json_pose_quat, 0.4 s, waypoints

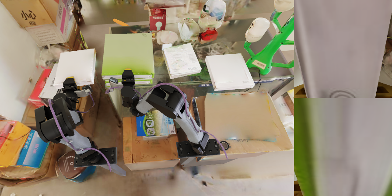R 398 66 147, 100 -4 4, -5 -7 100, 47. L 372 354 156, 100 0 -2, -2 -2 -100, 31. Camera -168 -7 896, 47 -2 -88, -8 -100 -2
{"right": {"position": [0.398, 0.066, 0.147], "rotation": [0.504, 0.514, 0.462, 0.518], "gripper": 0.047}, "left": {"position": [0.372, 0.354, 0.156], "rotation": [0.490, -0.509, 0.501, -0.500], "gripper": 0.031}}

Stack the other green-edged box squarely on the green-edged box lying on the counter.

{"right": {"position": [0.396, 0.070, 0.119], "rotation": [0.512, 0.505, 0.494, 0.488], "gripper": 0.010}, "left": {"rotation": [0.489, -0.509, 0.501, -0.500], "gripper": 0.000}}
